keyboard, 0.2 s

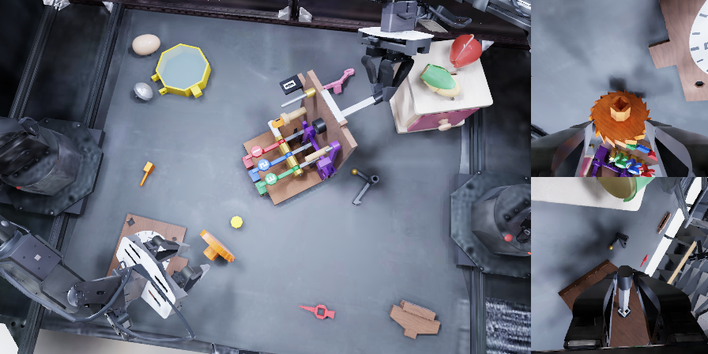R 208 578 293, 7 68 -73, 32 -70 -63, 18. L -140 638 -2, 53 83 19, -71 31 63, 49. Camera 718, -1 97 23, 100 1 0

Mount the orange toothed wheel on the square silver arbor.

R> a3 s1 x13
